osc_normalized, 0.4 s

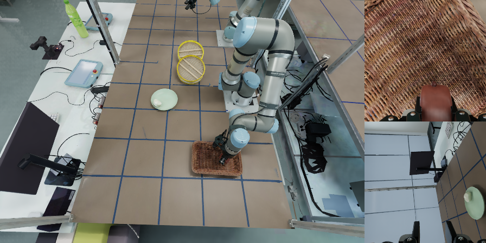R 436 -97 422, 53 82 -21, -11 -18 -98, 35. L 188 848 58, 0 1 -100, -61 -79 0, 33. Camera 447 1126 1014, 0 -48 -88, -100 -3 2

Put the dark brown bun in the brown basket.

[0.000, 0.000, 0.000, 0.000, 0.000, 0.000, 0.20, -0.001, 0.000, -0.016, -0.004, -0.001, -0.001, -0.25]
